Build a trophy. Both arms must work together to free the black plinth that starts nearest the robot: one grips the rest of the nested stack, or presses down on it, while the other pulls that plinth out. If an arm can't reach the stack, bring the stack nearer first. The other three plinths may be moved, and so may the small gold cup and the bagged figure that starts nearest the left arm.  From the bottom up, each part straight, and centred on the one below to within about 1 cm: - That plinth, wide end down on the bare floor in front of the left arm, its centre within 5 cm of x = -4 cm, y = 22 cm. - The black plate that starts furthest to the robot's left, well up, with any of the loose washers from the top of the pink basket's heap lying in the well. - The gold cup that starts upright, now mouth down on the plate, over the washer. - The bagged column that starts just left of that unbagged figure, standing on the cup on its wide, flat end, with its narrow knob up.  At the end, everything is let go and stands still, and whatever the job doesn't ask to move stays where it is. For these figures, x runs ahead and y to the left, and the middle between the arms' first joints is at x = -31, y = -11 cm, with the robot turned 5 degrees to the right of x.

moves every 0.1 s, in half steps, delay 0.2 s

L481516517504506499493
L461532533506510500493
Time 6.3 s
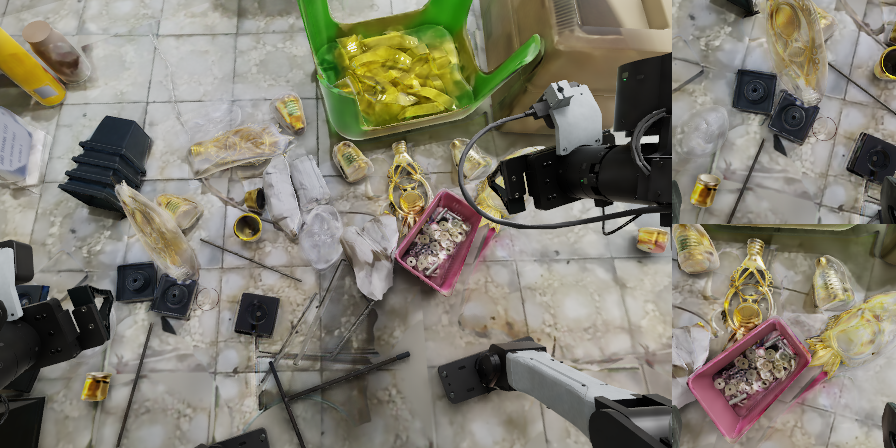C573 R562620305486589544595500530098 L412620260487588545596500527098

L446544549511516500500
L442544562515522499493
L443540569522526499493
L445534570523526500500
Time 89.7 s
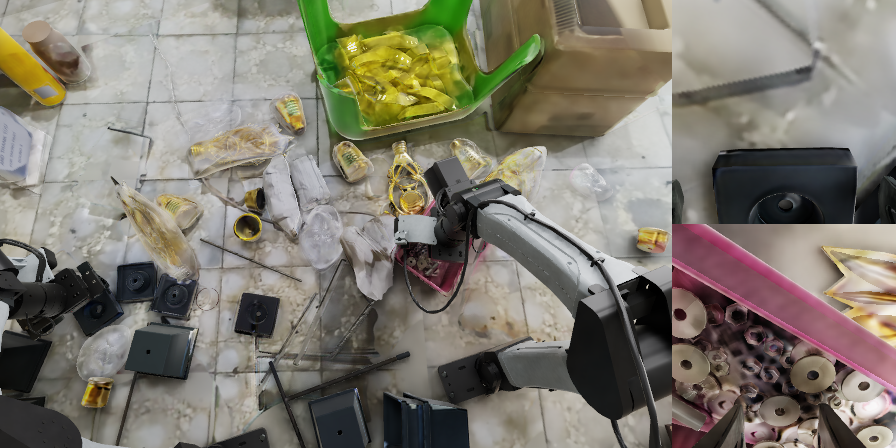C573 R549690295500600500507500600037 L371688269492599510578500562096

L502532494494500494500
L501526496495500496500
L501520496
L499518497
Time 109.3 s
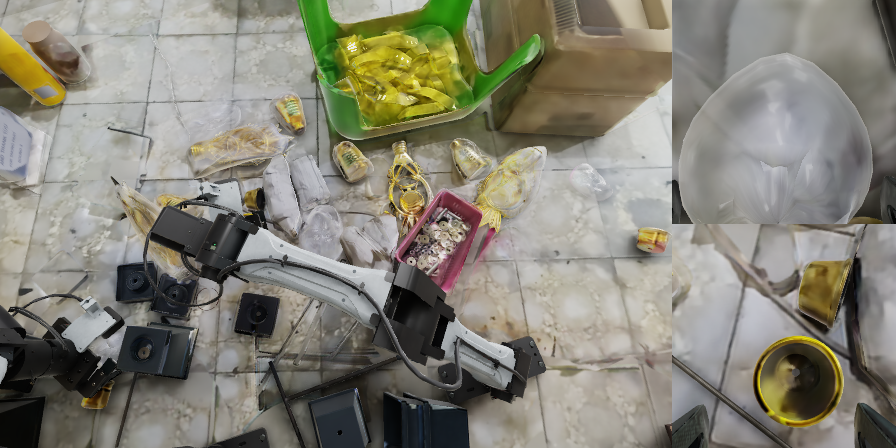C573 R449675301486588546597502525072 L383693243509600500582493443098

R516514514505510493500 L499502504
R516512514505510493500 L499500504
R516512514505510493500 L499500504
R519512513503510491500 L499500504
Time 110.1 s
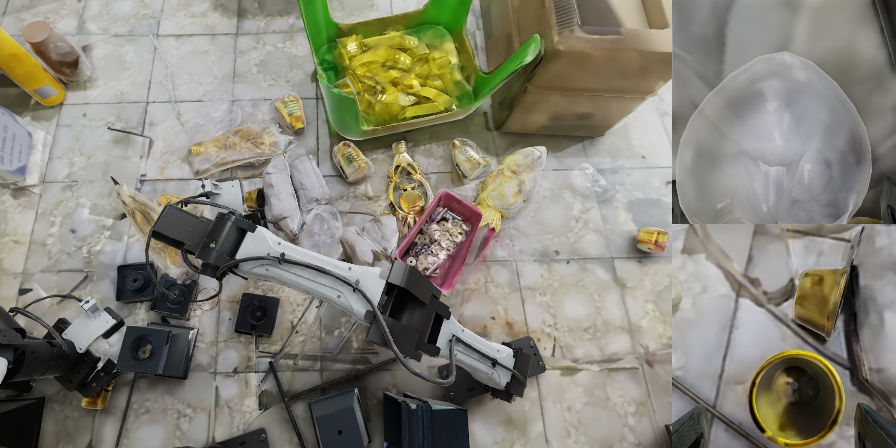C573 R450676303488587549598501522072 L383693242509600500582493443098

R508504496
R503504497
hold
hold
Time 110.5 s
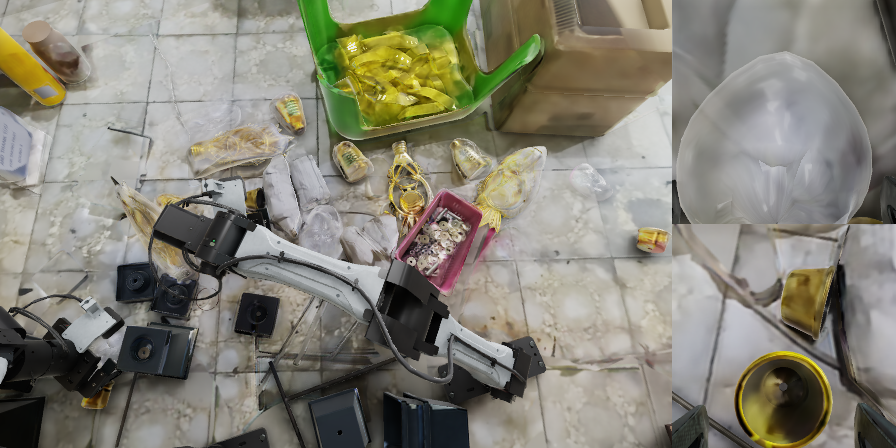C573 R451677303491587548598499521072 L383693243509600500582493444098

hold
hold
hold
hold
hold
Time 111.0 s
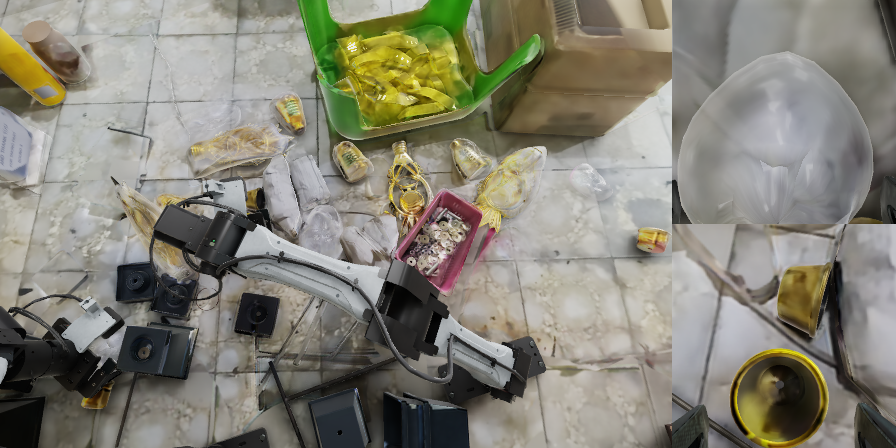C573 R451677303491587548598498521072 L383693243508600500582493444098

hold
hold
L499500502500500500488
L499500502500500500488
L503500499499500497493
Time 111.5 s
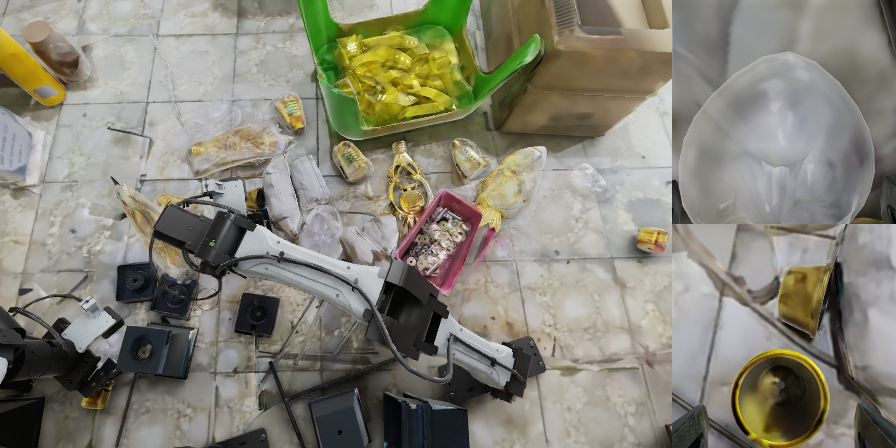C573 R451677303491587548598498521072 L382693243508600501582494444093

L506498496
L506498496
L506500496
L506498496
L505498498
L495496507497494497500
L488492517497488497500
R497518501 L479494524499484497500
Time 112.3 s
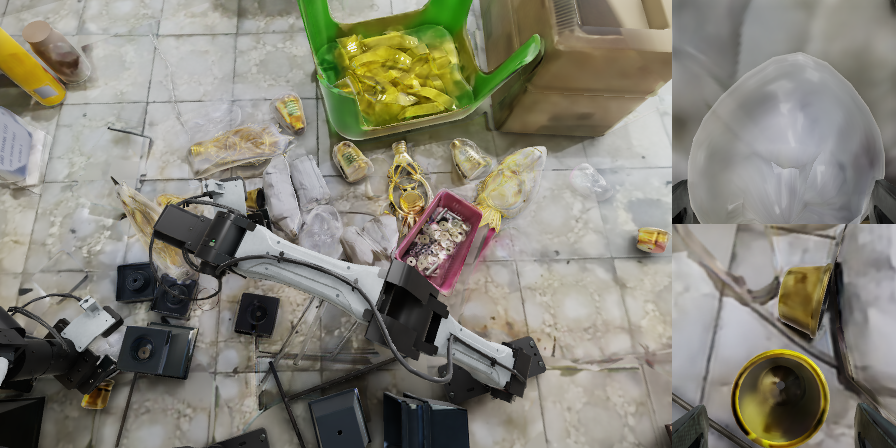C573 R451677303491587548598498521072 L382693243507600501583494444086

R497532503 L476494525500482500500
R499540504 L482496521500486500500
R498544506 L484496522500486500500
R497538508 L483496524500486500500
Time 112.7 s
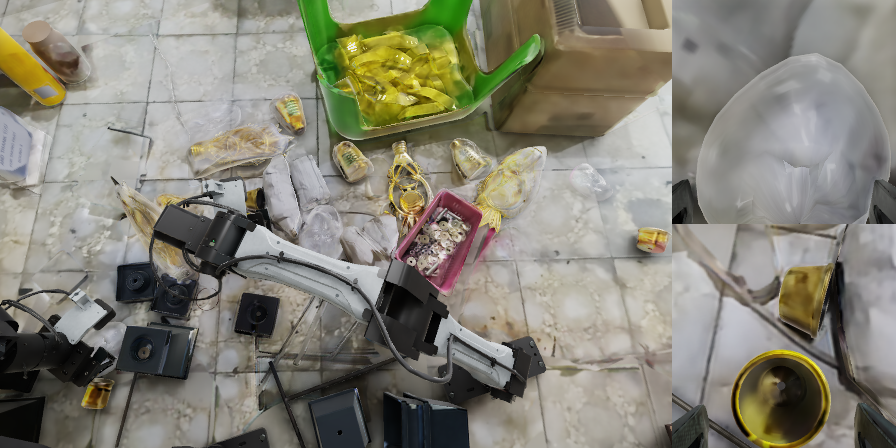C573 R451678303492587548598498521072 L378693246508600501587493451086

R497530509 L482496526500488500500
R499522508 L489496519500492500500
R501522509 L491498518500492500500
R502524507 L491498518500492500500
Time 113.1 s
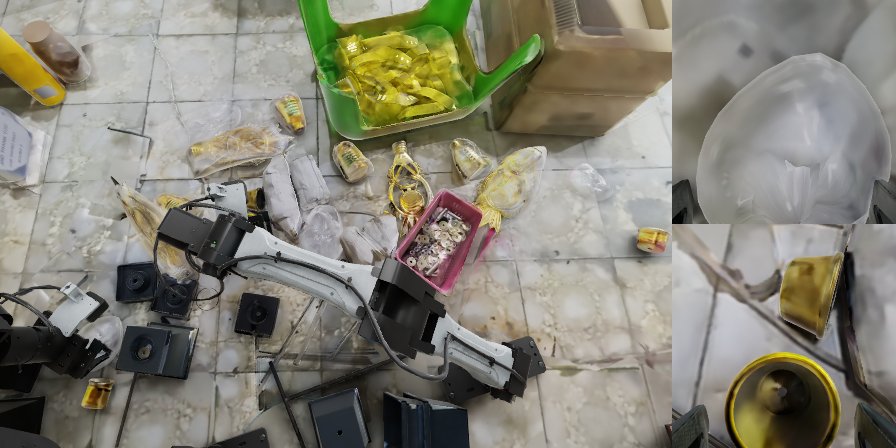C573 R451681304492587548598498520072 L376693249508600501590493456086

R502526507 L488498521500492500500
R502528507 L486498521500492500500
R502528505 L489498517500494500500
R502524505 L493498512
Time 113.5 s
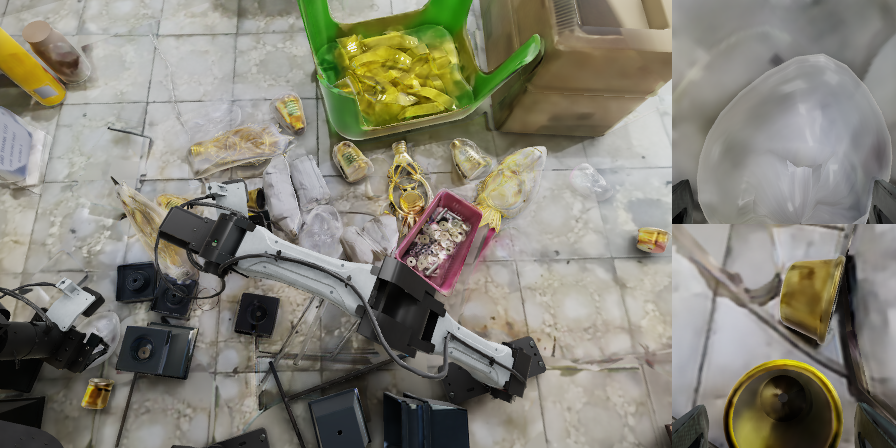C573 R451682304491587548598499520072 L374693250508600501591493460086

R503520503 L497500509
R501516503 L499500508
R501516503 L499498508
R501516503 L499498508
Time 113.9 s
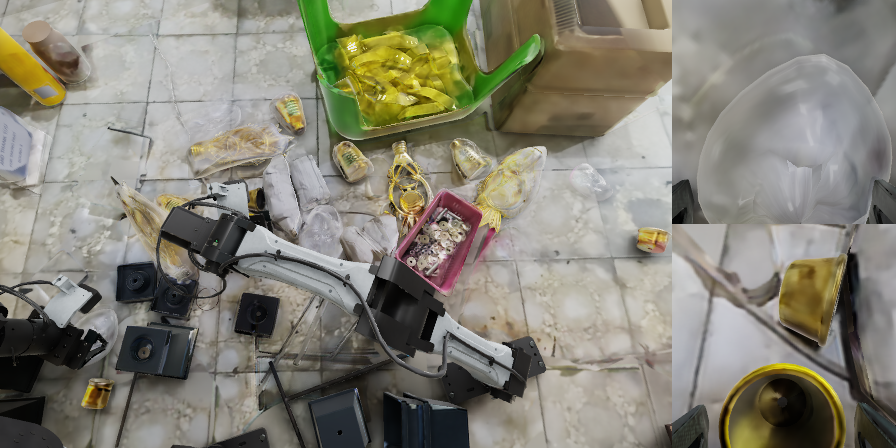C573 R451683305492587548598499520072 L373693251508600501592493462086

R501514503 L499500508
R502510501 L499500508
R500506500 L501500504
hold
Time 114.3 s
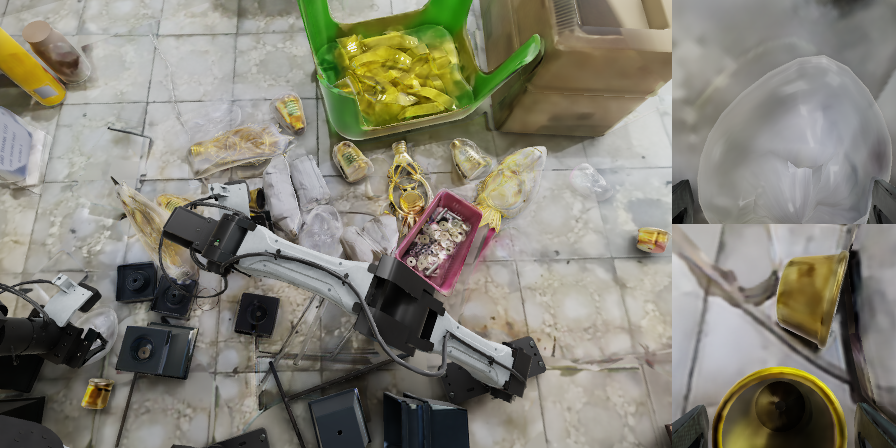C573 R451685305492587548598498520072 L373693252508600501592493462086

R498496499
R498496499
R498496499
R500496500
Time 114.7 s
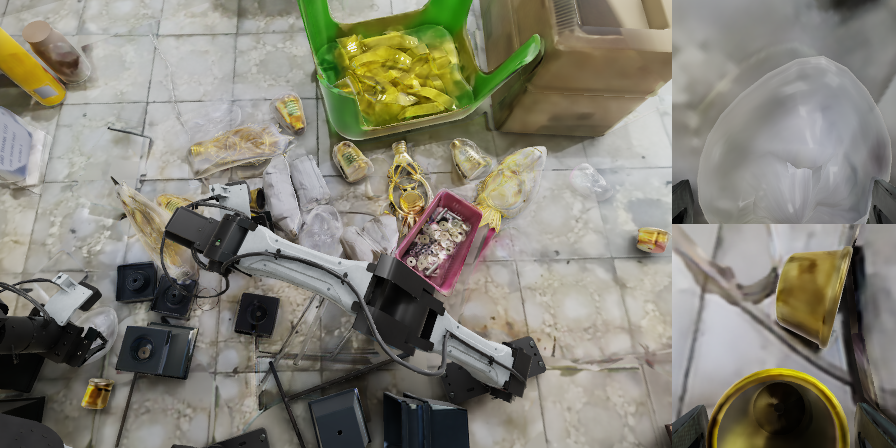C573 R451686305492587548598498521072 L373693252508600501592493462086

R500496500
R500496500
R500496500
R500496500
L494500504
L487502508
R500496500 L487502506
L492502504
R500496500501500503460 L496502499500500500508
R500496500501500503460 L497502497500500500508
R500498500502500501460 L496502499
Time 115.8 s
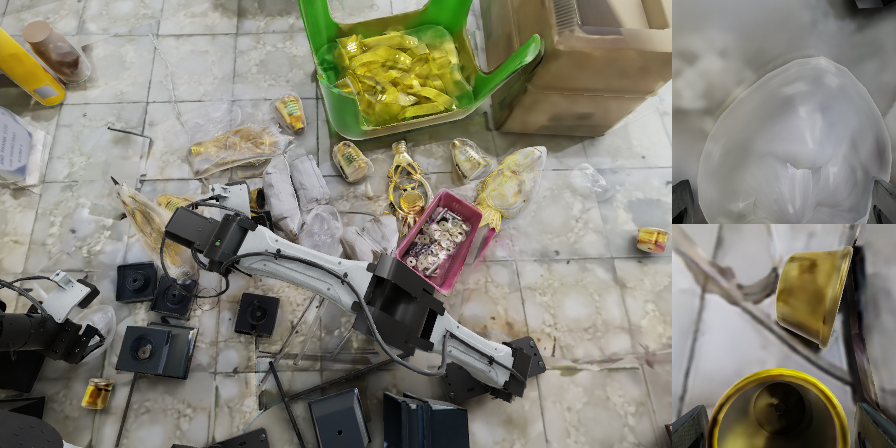C573 R451686305492587548598498521064 L372693253508600501592493462088

R500498500500500500460 L496502499
R500496500500500500460 L496502499
L496502499
R498486499501500503490 L494492500503498503500
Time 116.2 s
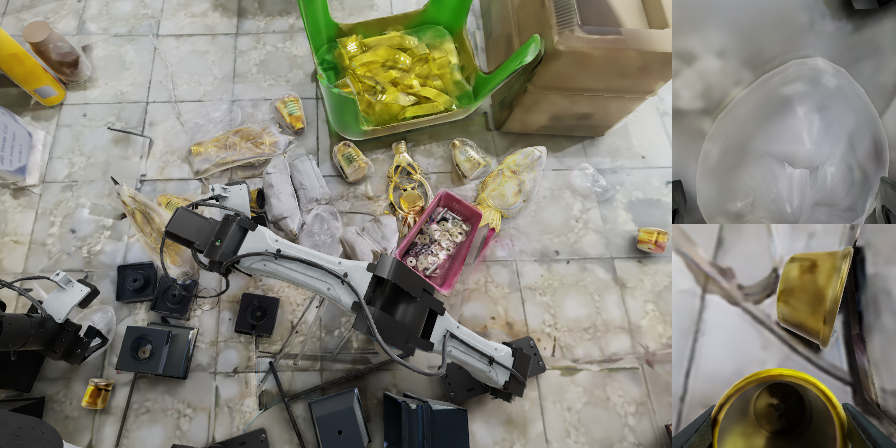C573 R451686305492587548598498521057 L372693253509600501592492462093

R497476501502500505490 L490482503504498506500
R495452502505500510490 L487456508510500512500
R493428502505500515490 L483432513515500518500
R490394503510500520490 L477398515522500527500
R488364504511500527490 L474366518528500535500
R504348495509496539490 L500366536530488523500
R520348486508494550490 L528384553530474505500
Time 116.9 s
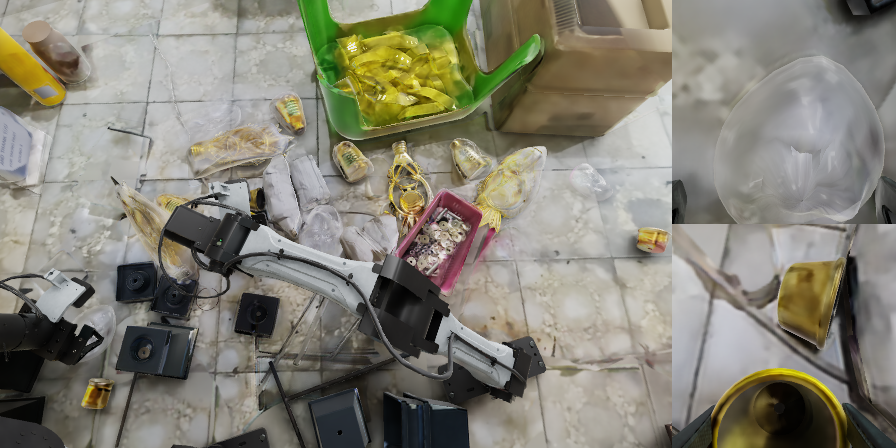C573 R451681305489586549598501521057 L371687254504600505592499461093

R528366480506492555490 L550404563530464487492
R515374488505490563490 L567410569529460479492
R500394494506490566490 L571408562528456476491
R494410494504488565490 L568404559530456477495
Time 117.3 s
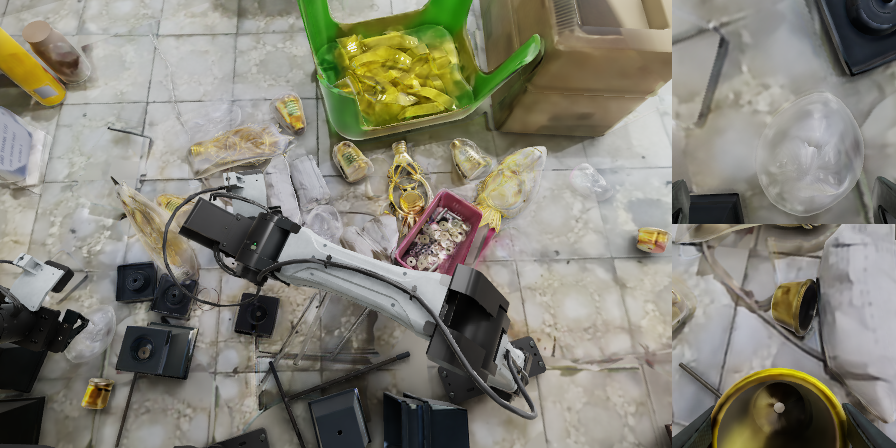C573 R459662301470581550595521523057 L374673263501598519596505473086

R484424496506490553490 L553416542524464481500
R484420496506488555490 L555420541523464478500
R487414495508488560490 L560420545524462475500
R491422497507490551490 L553428536520470480500
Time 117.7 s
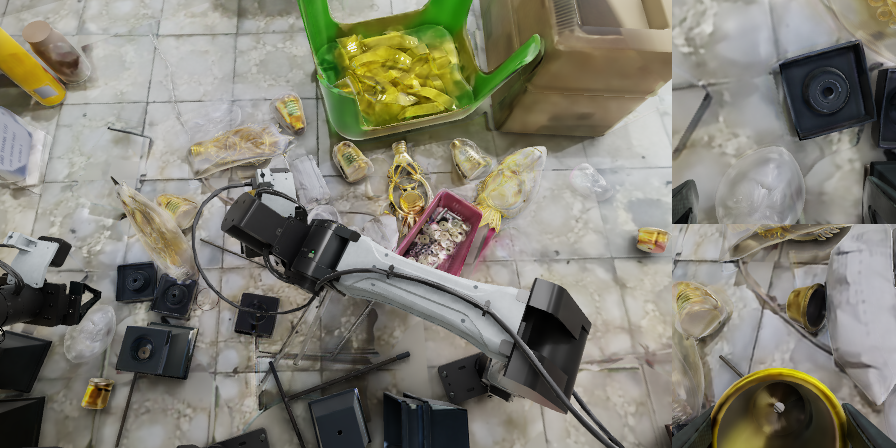C573 R462658300454575548589538525057 L382666271507596527599496488081

R490412498507490558490 L559424538521468478500
R486406497507490564490 L562420541522466474500
R491420495506492553490 L550430533520472480500
R491412495505492557490 L557426536520472475500
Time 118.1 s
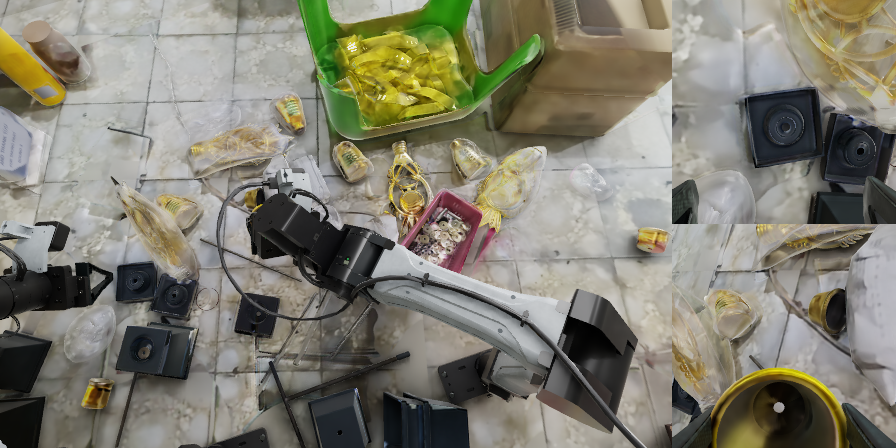C573 R465655299440565547580553528057 L390662277515593534599484503081

R491404495507490564490 L563424538519468471500
R494414494506492555490 L553430530519476477500
R496408494506490560490 L561426531518474474500
R495398492506488566490 L566424530518472468500
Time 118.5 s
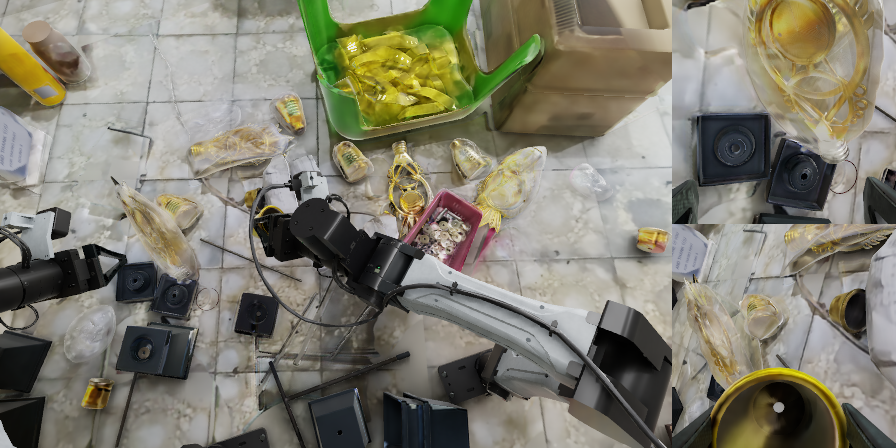C573 R469652297427552545567568529057 L399657283524588540593468516081

R507398488507488570490 L580422533516470461500
R509390486507488575490 L588422534514470456500
R509382482508486577490 L589424530513470453500
R511376481509484580490 L589426526509470452500
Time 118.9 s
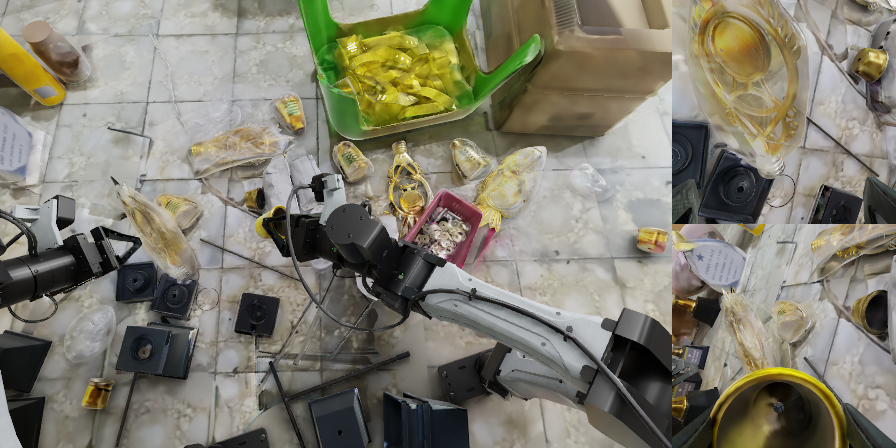C573 R472649296417536543550581530057 L409651287533582546583452526081

R516374480509484580490 L589428517505472451500
R518372479511484581490 L588430517505474451500
R524370475513482581490 L586430514503476450500
R527374473513482581490 L585430512501478449500
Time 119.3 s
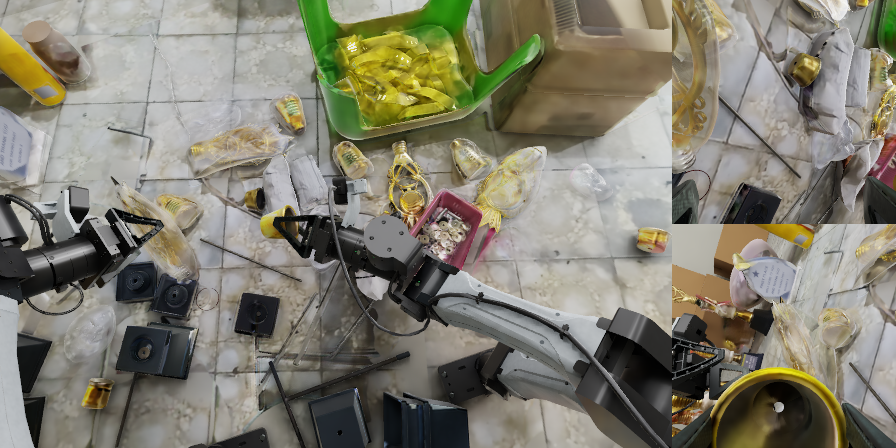C573 R476643295409512540525592529057 L423645290547574548565434539081

R518398479512484562490 L584430509499480449500
R509422482510488542490 L585430505497484448500
R504434484509490529490 L584430498495486449500
R500452487508492520490 L583428494494488451500
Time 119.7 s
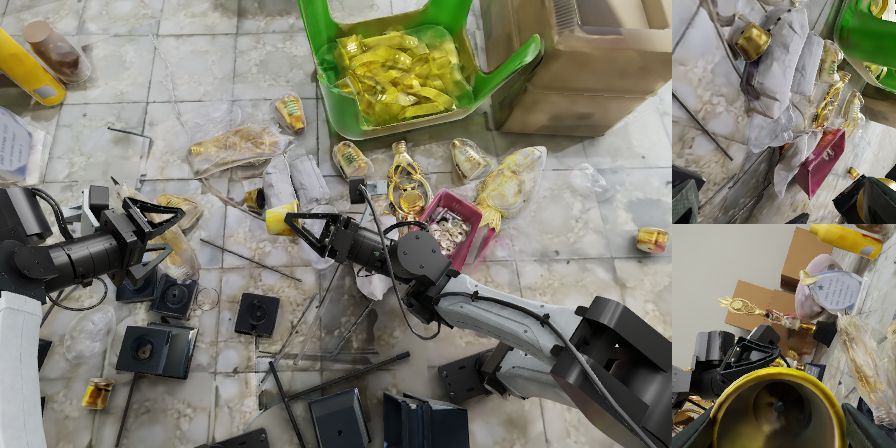C573 R479634293408488537501595532057 L434641291558566548545425549081

R500464489505494515490 L582428489492490450500
R499470491504494512490 L582428485490492452500
R498476493503494510490 L555438488498494465500
R498484495502496505490 L549442488496496469500
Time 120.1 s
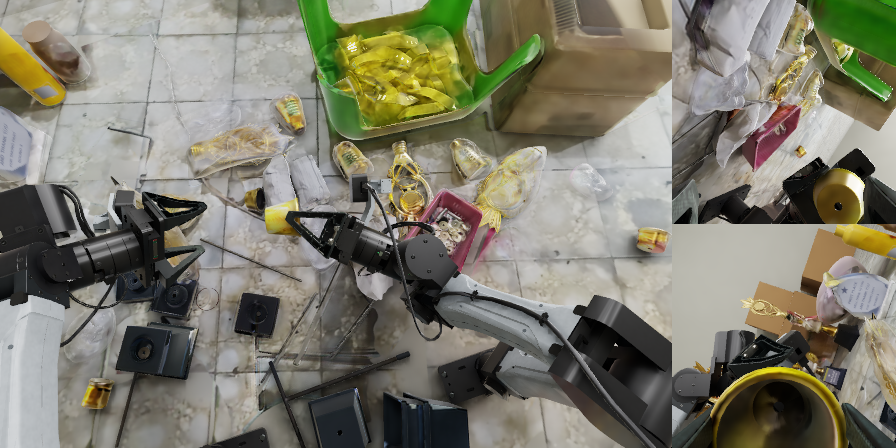C573 R479629292409480535492594534057 L448635290571554545520423561081

R498490499 L545444487498496471500
R497494501 L550446484498500471500
R497496503 L538452484504500478500
R499496504 L531452486505500481500
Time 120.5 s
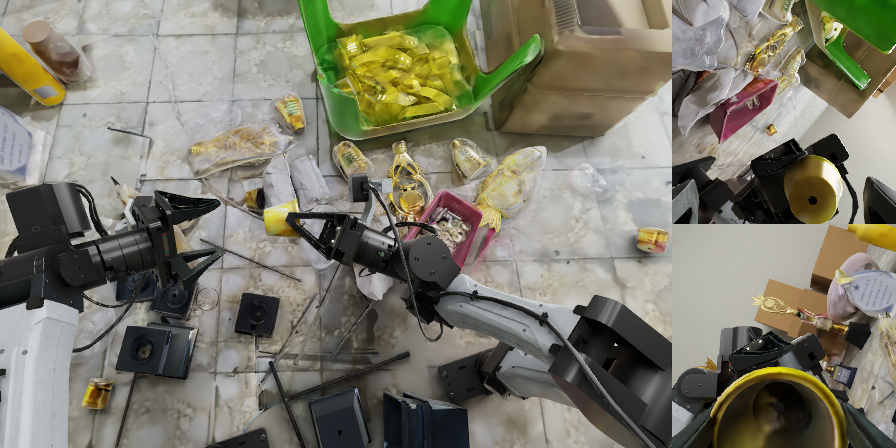C573 R479628291408478533490593534057 L455632289578547542507428569081

R499496504 L527456489506500483500
R499496504 L530456487507500486500
L528456487509502486500
L526456488509502486500
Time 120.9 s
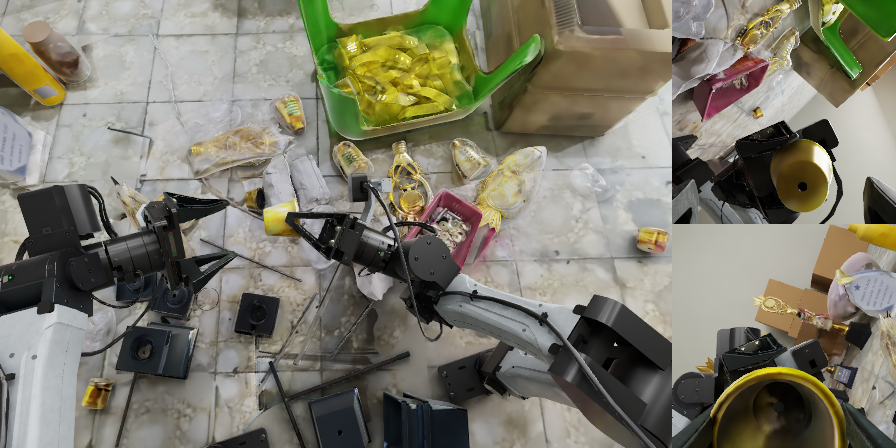C573 R479627291408477533489593535057 L458630288581543540501431572081

L524456487511502487500
L524460487509502488500
L522460487512500491500
L517460489515500495500
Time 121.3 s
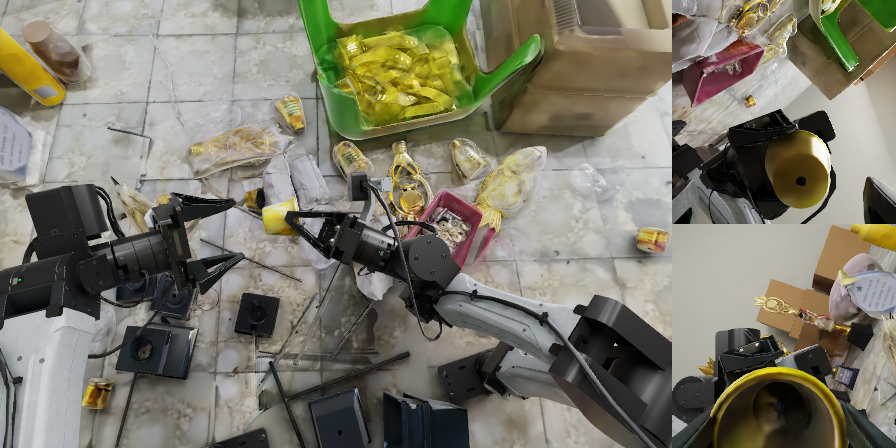C573 R479627292408477533489593535057 L461629287584539538496434575081

L512464490516502497500
L507464492518502498500
L506468494518502498500
L506468494517502500500
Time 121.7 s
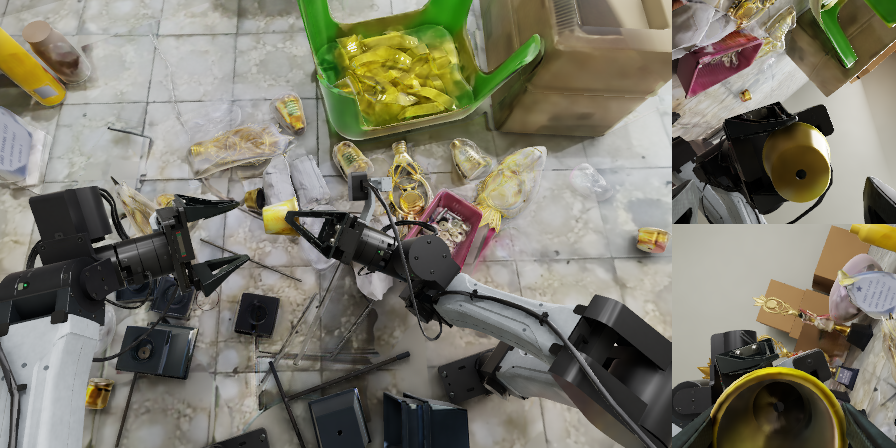C573 R479627292408477533489593535057 L462628287584538538494435576081

L506468494517502500500
L506472494515502499500
L504482495511502500500
L503494499
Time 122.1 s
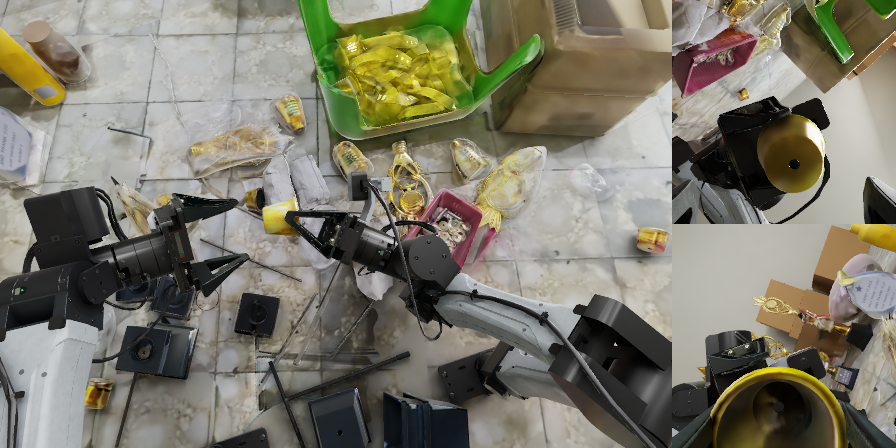C573 R479627292408477533489593535057 L463625286585535540494431573081

hold
hold
hold
hold
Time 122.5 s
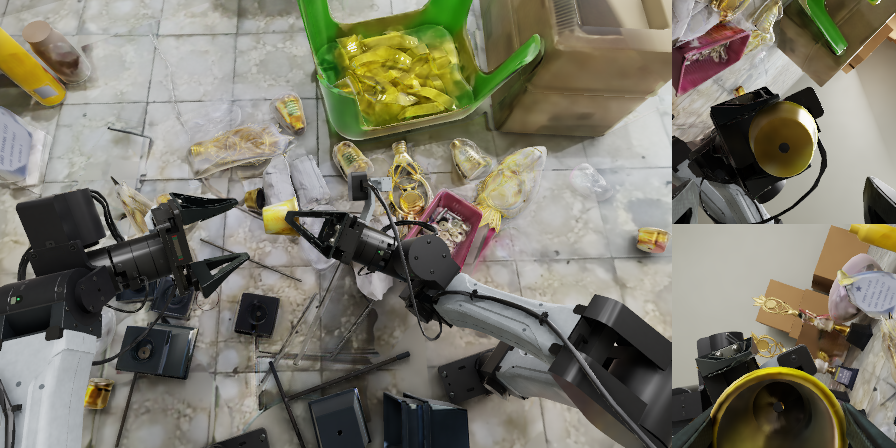C573 R479627292408477533489593535057 L463624286585534541494430571081

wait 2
L528508510497500501490
L555512520497498501490
L556510522499498504494
L537504528502492505500
L515498535506488506500
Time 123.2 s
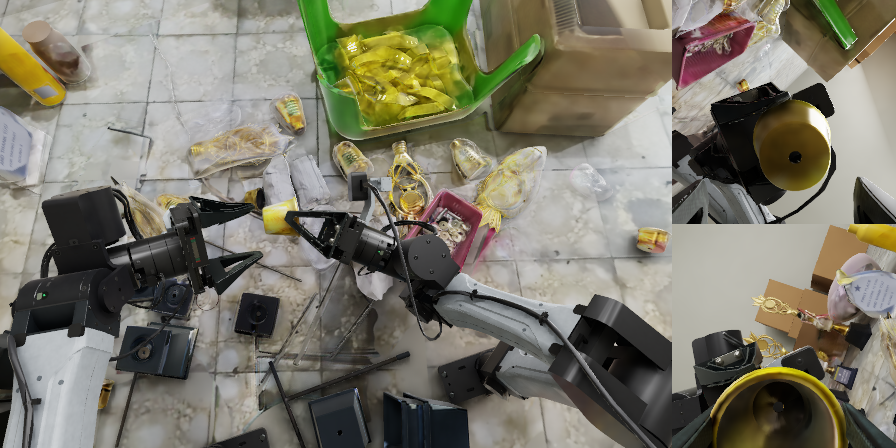C573 R479627292408477533489593535057 L472626286588534535497433574072

L513506534504488506500
L518508532504490508500
L511508527504490508500
L498508525504490508500
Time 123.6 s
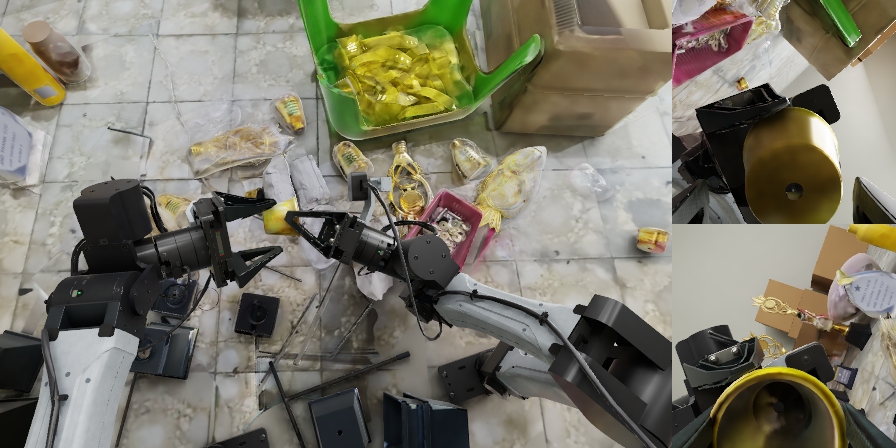C573 R479627292408477533489593535057 L476626288587533536496432573071

L488510521502488507460
L489510519502490507460
L489510517502490507460
L491510514500492506460
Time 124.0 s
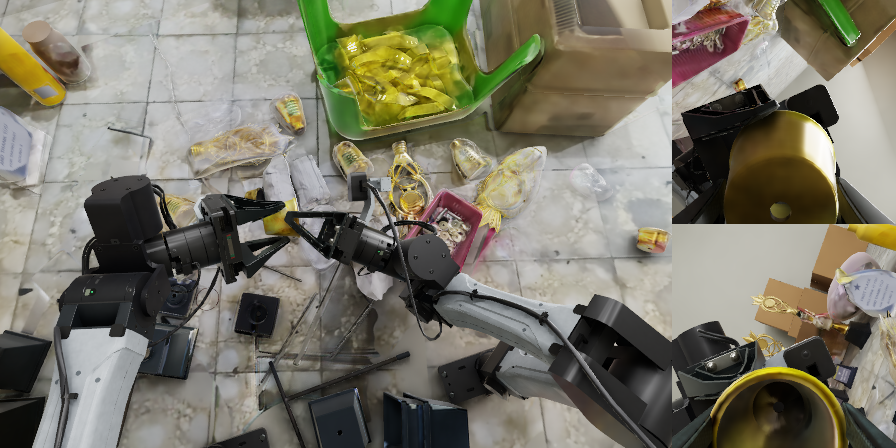C573 R479628292408478532490593534057 L477626290587533537495431572048

L491510514502492507460
R501496498 L491508512502492507460
R501496498 L491508512501494504490
R501496498 L492508510501494504490
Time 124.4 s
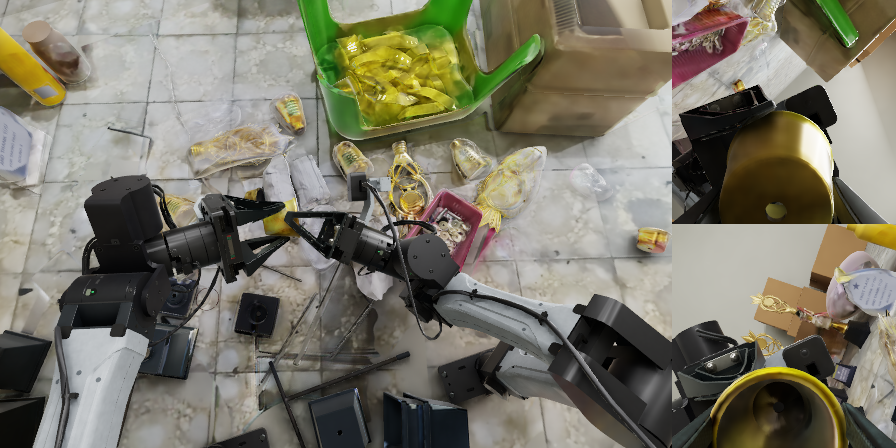C573 R479628292408478533490593534057 L477626290587533537495431572048

R501494498501500503526 L492506510501494504490
R501494496501500503526 L493506508
R499492496503500503522 L494504506
R501494496 L504496495
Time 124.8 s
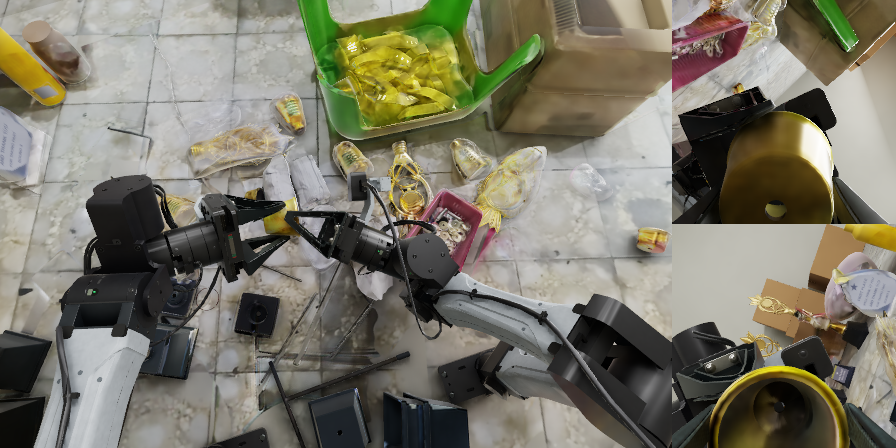C573 R479628292408479533490594534070 L477627291585535540495431572048

R501494498 L507492492500508494490
R503494499 L507492492500508494490
R530506494503500499500 L507492492500506494490
R558516487504500495500 L507494492499506496490
R580528480503500491500 L505496491499506496490
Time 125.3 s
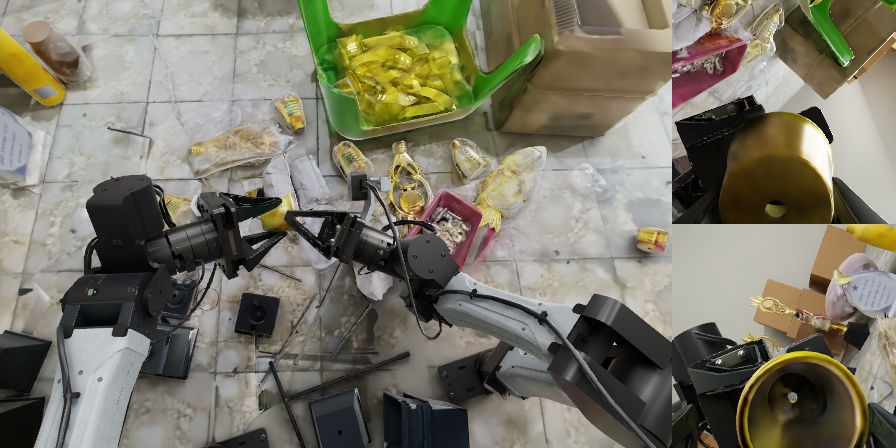C573 R479628292408478533490593534081 L476628292583537542495430571048

R574532489509500480500 L474496491499506504490
R556536499513498471500 L442496490498504512490
R533546503508496465500 L431498490496502516490
R526570509504496453500 L431508467494504528490
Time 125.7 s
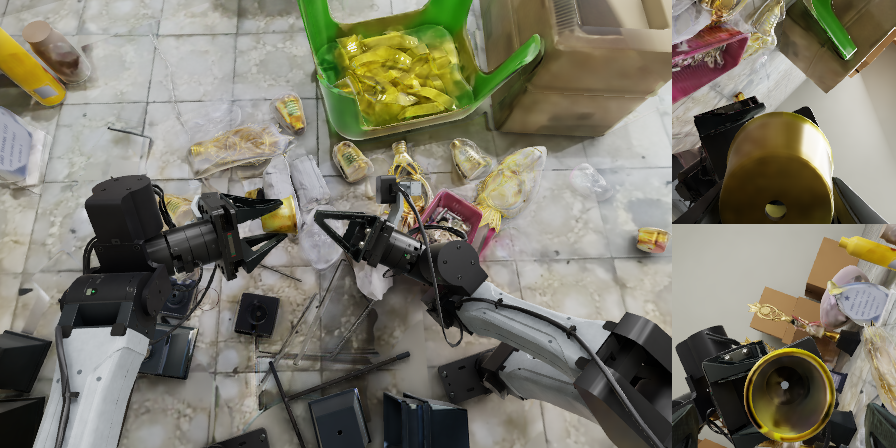C573 R490628293410478537493592538081 L475627291584537541496430571048

R524584515503496446500 L440524442491508537490
R519572511502496454500 L458526445488508532490
R521564514504496453500 L449534441488504540490
R522562514507496451500 L440540436485504548490
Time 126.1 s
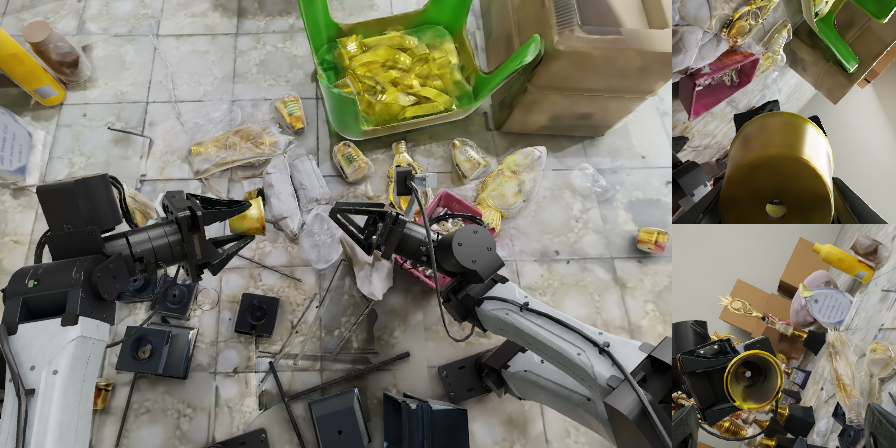C573 R497634297408493539513589544081 L463627289579546541506429570048

R520548509503496461500 L448530449488502540490
R524552511505496457500 L442526443488502545490
R528558512504496453500 L438528435489504549490
R535560521509498446500 L425530424488504557490
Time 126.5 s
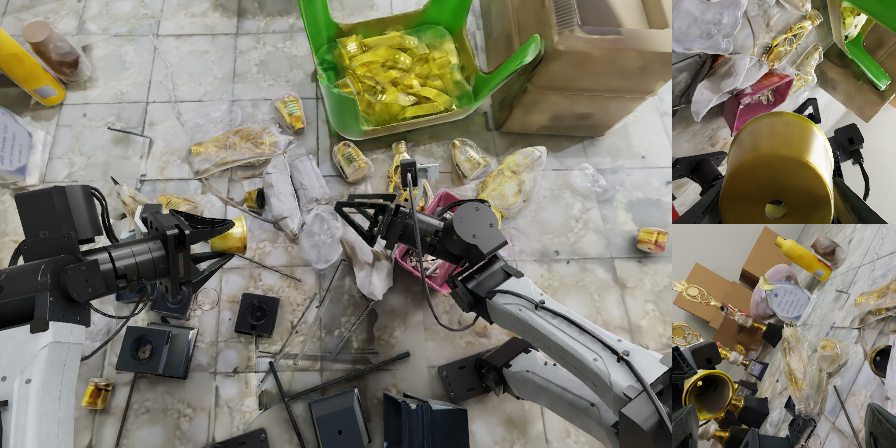C573 R500640301409508541529583548081 L457631283571559538518432571048

R539562521510498444500 L419526418490504562490
R540568519508498441500 L420520414490504564490
R544572520506500441500 L419520411490504564490
R545576523507502439500 L417526411488504564490
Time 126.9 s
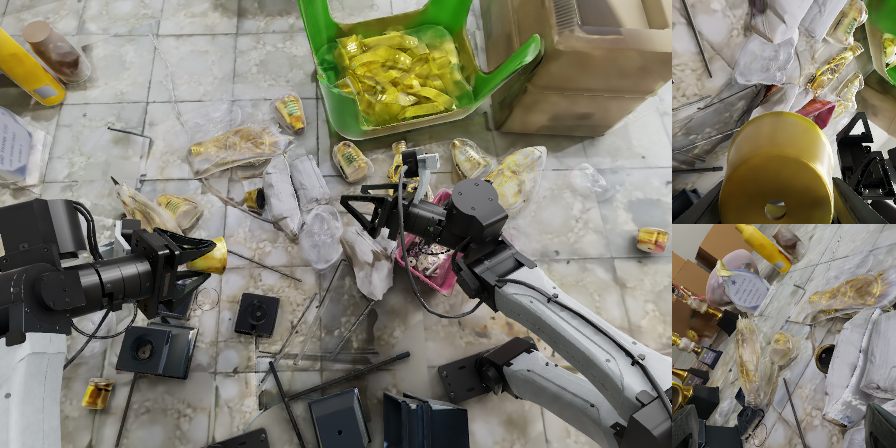C573 R505645307414525544547570553081 L447635276555576536534440573048

R548582526505504438500 L414532407483504564490
R552586527505506438500 L415538406481504563490
R554584528505506438500 L414536407481504563490
R552582532505508438500 L412534407481504563490
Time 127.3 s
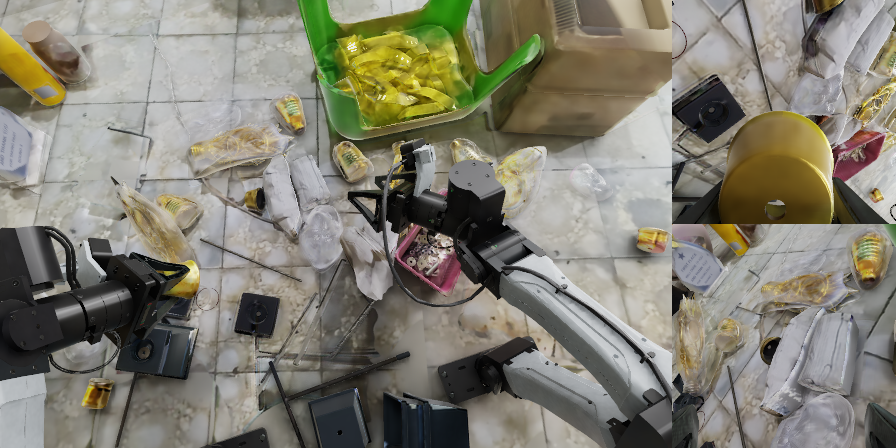C573 R510651313423541550564551557081 L436638267533588535550452572048

R550580537507508439500 L410532408483502564490
R541564523502504454500 L430522428484502550490
R532570529502504454500 L431522433486502550490
R525574537504506453500 L423524436487502553490
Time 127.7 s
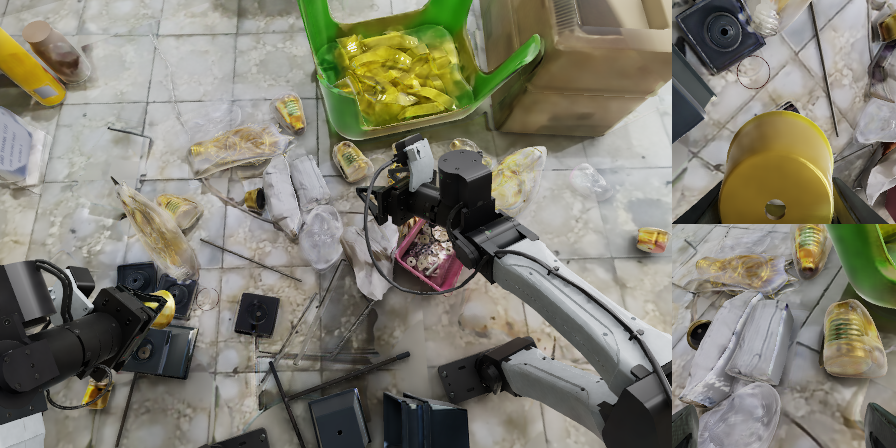C573 R515660320438555556577528557081 L426643256511595531561469573048

R518564532502504460500 L433522444487500547490
R503566533502504465500 L439522457493500544490
R485554535504500472500 L449526471494502540490
R474552537505500474500 L453532470495500537490
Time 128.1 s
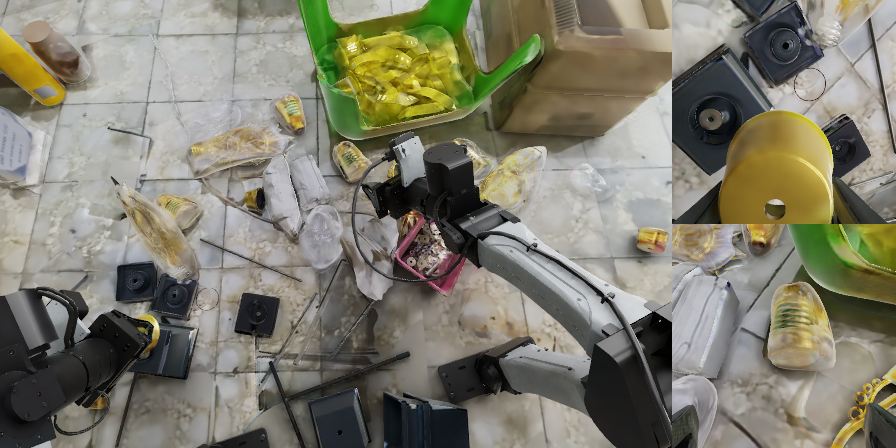C573 R518668325450563559583514555081 L421647250498596527565481573048

R477546534506500479500 L456524476496498535490
R486528522504500484500 L461510484498498529490
R493514512503500491500 L465510490499496527490
R497506503 L471514492498496525490
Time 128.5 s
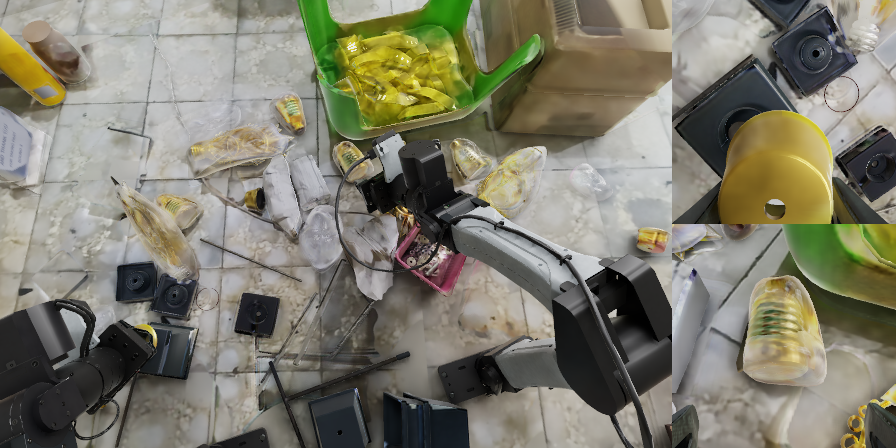C573 R515677331458567561584503554081 L417654247488596525569490572048

R497508497 L476518489498498523490
R496512492497498497500 L476514489499496521490
R495512492495496496500 L479508493499498521490
R497512490495496496500 L481506493499498521490
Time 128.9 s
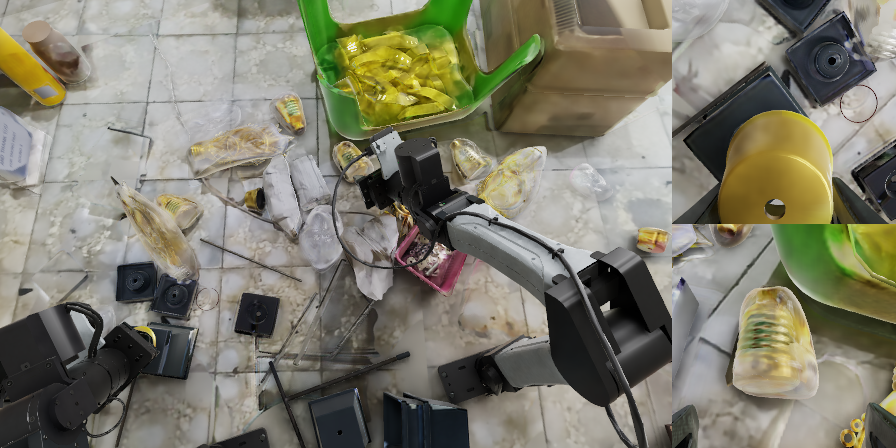C573 R515676333459566563584501554081 L416658246484596525568493573048

R496512492495498496500 L481508493499498521490
R501510492 L480508491499496521490
R500508494 L479502493500496519490
R504508495 L481496493498496516490
